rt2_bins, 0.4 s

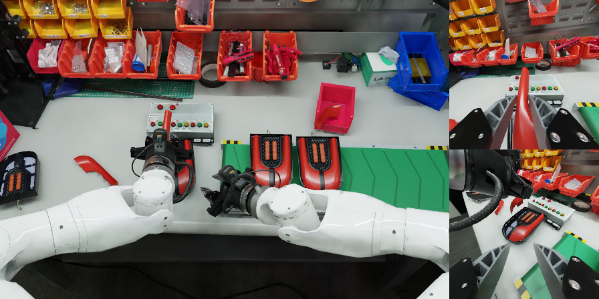R 465 45 107, 56 63 -53, 75 -66 0, 40. L 595 163 144, 91 4 -42, -1 -99 -12, 19. Camera -9 -12 965, 56 2 -83, -2 -100 -4

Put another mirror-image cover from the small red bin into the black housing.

0 128 128 128 128 128 128 128 113 143 107 137 144 150 237
